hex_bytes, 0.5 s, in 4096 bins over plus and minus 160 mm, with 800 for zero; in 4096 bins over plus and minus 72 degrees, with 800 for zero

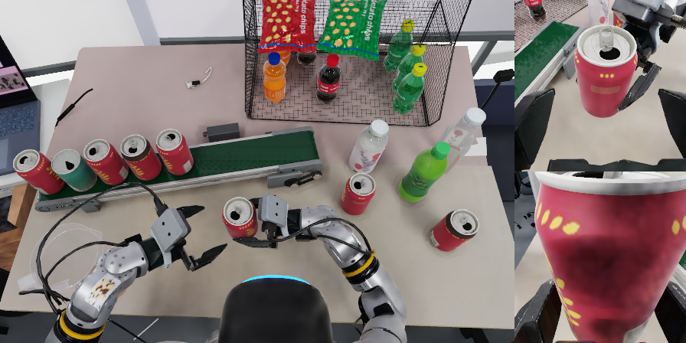R -67 717 267, -97 23 9, 7 -6 100, 66. L -114 641 229, 77 39 51, 54 4 -84, 80. Camera 853, -4 88 47, 100 4 0

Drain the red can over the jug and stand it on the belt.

7FF7FE7FE8007FF80263F826817A1D8068007FE00D
